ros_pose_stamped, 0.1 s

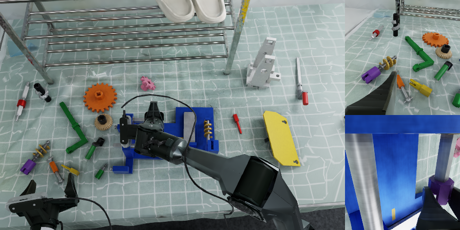R 356 40 87, 58 -5 -81, 81 -5 59, 26. L 175 314 135, 93 10 -35, 12 -99 4, 95. Camera -8 -1 899, 43 -1 -90, -5 -100 -1
right_pose: {position: {x: 0.3564, y: 0.0395, z: 0.0872}, orientation: {x: 0.696, y: 0.649, z: 0.205, w: 0.229}}
right_gripper: {position: 0.0257}
left_pose: {position: {x: 0.1753, y: 0.3139, z: 0.1346}, orientation: {x: -0.820, y: -0.061, z: -0.568, w: 0.018}}
left_gripper: {position: 0.0952}

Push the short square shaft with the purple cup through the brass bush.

right_pose: {position: {x: 0.3562, y: 0.0415, z: 0.0861}, orientation: {x: 0.693, y: 0.652, z: 0.207, w: 0.228}}
right_gripper: {position: 0.0000}
left_pose: {position: {x: 0.1754, y: 0.3139, z: 0.1346}, orientation: {x: -0.820, y: -0.061, z: -0.568, w: 0.018}}
